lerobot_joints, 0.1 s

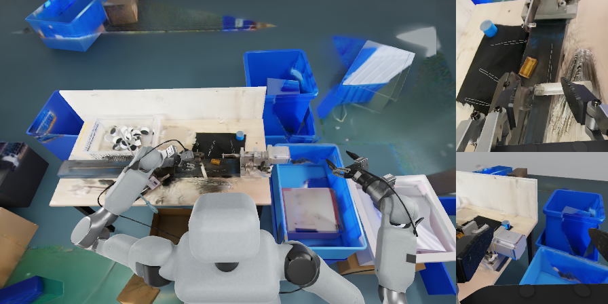R joints -115 36 108 113 68 -35 -42, 417 -446 388, 88 39 -26, 40 -92 -2, 100. L joints 18 -30 7 -107 -23 38 57, 518 152 194, 38 -57 -73, -92 -30 -25, 45. Camera -157 -23 1263, 56 2 -83, 0 -100 -3
{"right_j1.pos": -115.0, "right_j2.pos": 36.2, "right_j3.pos": 107.8, "right_j4.pos": 113.2, "right_j5.pos": 68.0, "right_j6.pos": -35.5, "right_j7.pos": -41.8, "right_grip.pos": 100, "left_j1.pos": 17.9, "left_j2.pos": -29.7, "left_j3.pos": 6.6, "left_j4.pos": -106.6, "left_j5.pos": -23.3, "left_j6.pos": 38.0, "left_j7.pos": 56.8, "left_grip.pos": 45}

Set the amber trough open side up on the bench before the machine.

{"right_j1.pos": -115.0, "right_j2.pos": 36.2, "right_j3.pos": 107.8, "right_j4.pos": 113.2, "right_j5.pos": 68.0, "right_j6.pos": -35.5, "right_j7.pos": -41.8, "right_grip.pos": 100, "left_j1.pos": 3.0, "left_j2.pos": -39.7, "left_j3.pos": 18.9, "left_j4.pos": -97.1, "left_j5.pos": -11.8, "left_j6.pos": 38.8, "left_j7.pos": 69.4, "left_grip.pos": 44}
